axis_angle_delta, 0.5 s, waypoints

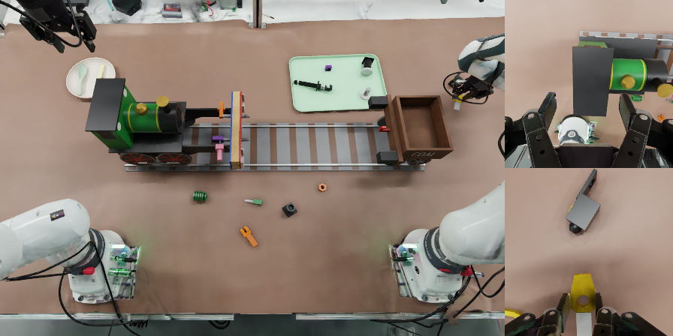R 561 -766 56, 8 -2 -100, -28 -96 0, 29. L 445 457 456, -1 1 -100, 3 -100 -1, 70. Camera -92 21 1039, 35 1 -94, 0 -100 -1

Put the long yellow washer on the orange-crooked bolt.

right position: -1.2 0.4 2.3; rotation: -0.17 0.95 -0.27 1.7; gripper: 0.0
left position: 0.0 0.0 0.0; gripper: 7.0
